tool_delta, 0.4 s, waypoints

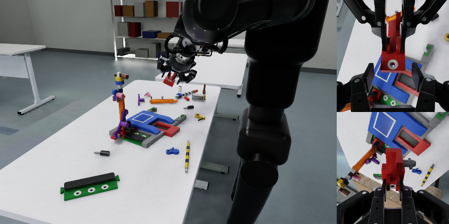R 16 248 937, -42 75 -52, 90 43 -10, 23. L 10 250 892, -25 67 70, 90 42 -9, 59. Camera 470, 0 40 92, 100 0 0

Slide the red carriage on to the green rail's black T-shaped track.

R500500500500500500477 L500500475500500500501
